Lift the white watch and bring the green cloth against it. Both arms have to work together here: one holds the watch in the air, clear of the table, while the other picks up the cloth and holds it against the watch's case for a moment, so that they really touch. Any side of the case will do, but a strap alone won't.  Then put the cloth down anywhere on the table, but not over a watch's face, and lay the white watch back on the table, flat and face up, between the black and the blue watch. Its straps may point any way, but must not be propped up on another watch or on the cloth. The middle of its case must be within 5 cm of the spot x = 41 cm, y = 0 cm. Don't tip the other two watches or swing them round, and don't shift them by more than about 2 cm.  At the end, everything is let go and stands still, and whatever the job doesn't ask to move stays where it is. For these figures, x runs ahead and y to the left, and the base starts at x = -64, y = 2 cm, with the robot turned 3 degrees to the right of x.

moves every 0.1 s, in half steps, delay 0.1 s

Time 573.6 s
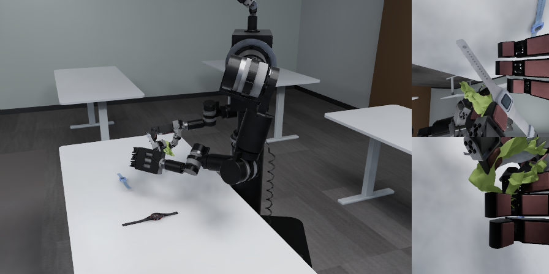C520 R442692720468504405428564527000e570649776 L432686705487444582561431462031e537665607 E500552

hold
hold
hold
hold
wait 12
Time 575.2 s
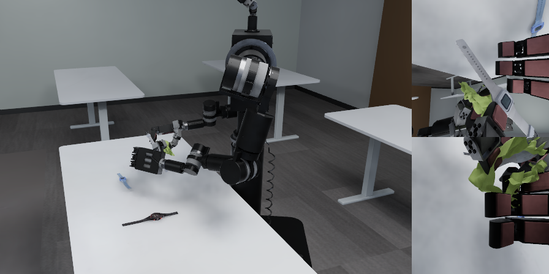C520 R442692720468504405428564527000e570649776 L432686705487444582561431462031e537665607 E500552

hold
hold
hold
hold
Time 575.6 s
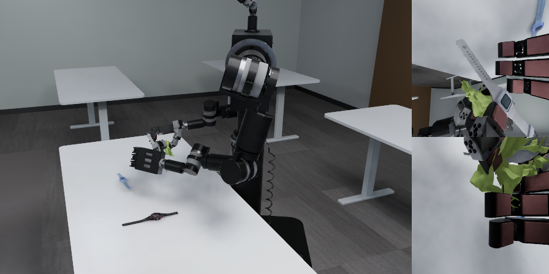C520 R442692720468504405428564527000e571649776 L432686705487444582561431462031e537665607 E500552

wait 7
R507500511
R517500522
R533500544502498500500
R546502565504498502500
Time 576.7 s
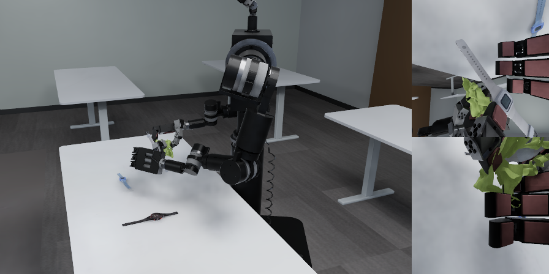C520 R445691725469504405428564526000e574651780 L432686705487444582561431462031e536665606 E500552

R532510563522492514500 L497502494495502505500
R518516550537482524500 L495506491489504511500
R509516541539480526500 L490514483482506520500
R504518534541480525500 L485522476475508527500
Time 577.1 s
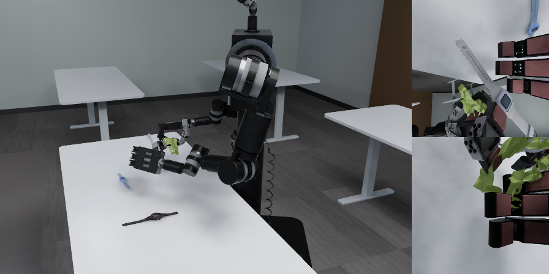C520 R450694737477522405417546531000e578658795 L431688703494449586566433465031e533665602 E500552

R500516530541482525500 L483524472470508534500
R500516532542482527500 L482526470468510536500
R500516530541480525500 L482526470468510534500
R500518532541480525500 L482526470468510534500
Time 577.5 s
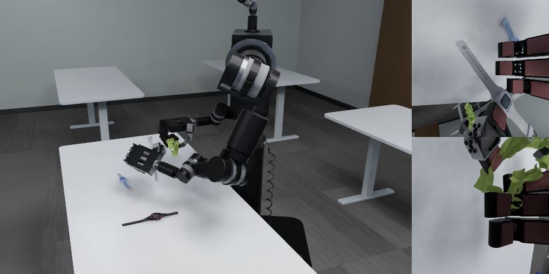C520 R450698744483548414406518528000e574663814 L428694697511472595580446475031e523664592 E500552

R502520532542480527500 L483526472470510534500
R502524530542480527500 L480526470468510536500
R499548522528488517500 L482526470468510536500
R500574514517492510500 L482526470470510534500
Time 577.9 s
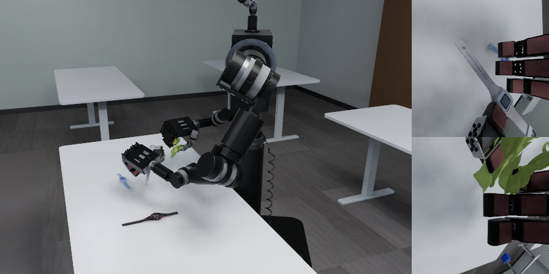C520 R450704750483567427402494518000e568665829 L424700691523501597591464479031e515662585 E500552

R501558506509496505500 L482526470470510534500
R500538502 L482524470468508536500
R500526498 L482524470468508534500
R500520500 L482526470470510532500
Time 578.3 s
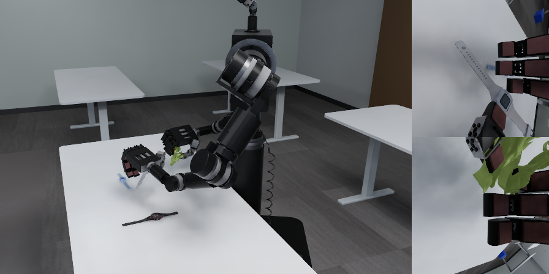C520 R450714751482569430402491516000e563665834 L420705684525531592597485479031e510659581 E500552

R500516500 L482528470470510534500
R500516500 L482530470470510536500
R500516500 L487558477477508525500
R502516500 L492584487486504514500
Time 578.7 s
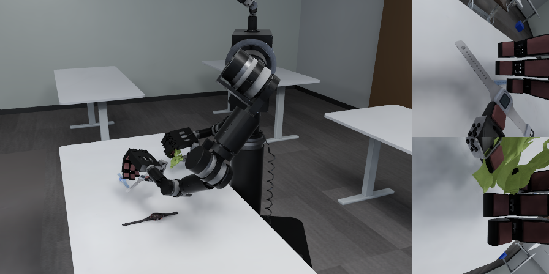C520 R450718751482569430402491516000e561665834 L416715677520556581596503474031e506658582 E500552

R502508500 L498572496493502507500
L500554502
L500534502
L501520506
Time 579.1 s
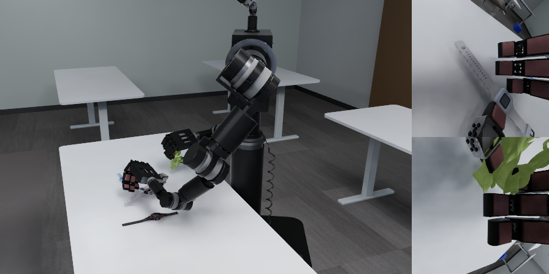C520 R450719751482569430402491516000e560665834 L416727677519559579596505473031e505660593 E500552

L500516500
L500514502
L500506502
hold
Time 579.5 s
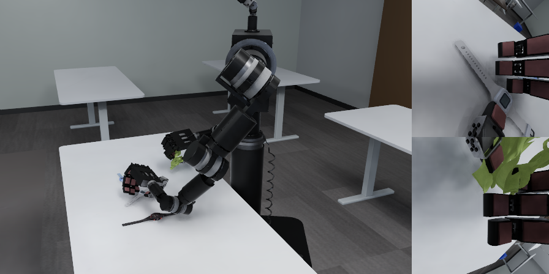C520 R450719751482569430402491516000e560665834 L416730677519559579596505472031e504660600 E500552

hold
hold
hold
R500500500500500500540 L500500500500500500536
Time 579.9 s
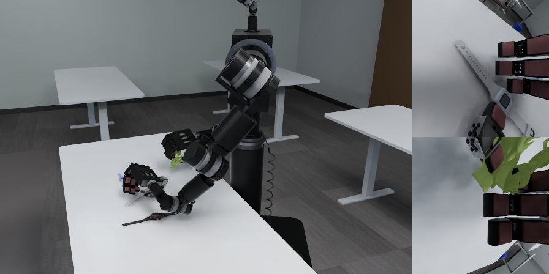C520 R450719751482569430402491516000e560665834 L416730677519559579596505472031e504660600 E500552

R500500500500500500540 L500500500500500500536
R500498500500500500540 L500500500500500500509
R500498500500500500540
R498500500500500500530
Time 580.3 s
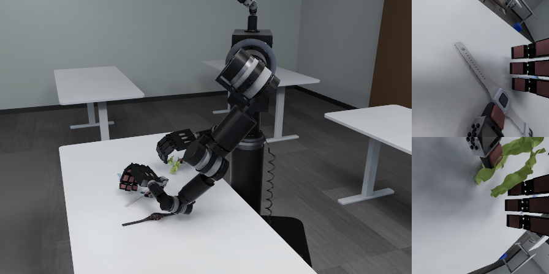C520 R450719751483569430402491516078e560665834 L416730677519559578596505472066e504660600 E500552

R500500500500500500512
hold
hold
hold
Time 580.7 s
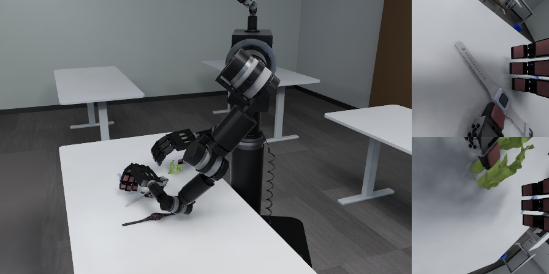C520 R450719751483569430402491516090e560665834 L416730677519559578596505472066e504660600 E500552

hold
hold
hold
hold
